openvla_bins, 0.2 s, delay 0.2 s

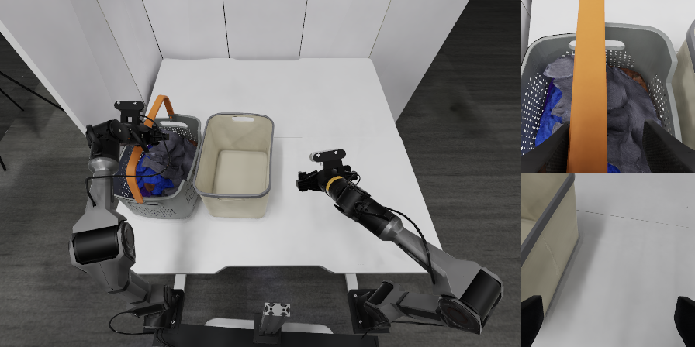R 168 -4 800, -13 -28 95, 98 -15 9, 98. L -342 -121 847, 6 -14 99, 100 8 -5, 49. Camera 953, 0 -54 -84

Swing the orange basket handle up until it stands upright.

128 128 128 128 128 128 255 126 127 120 131 128 128 189
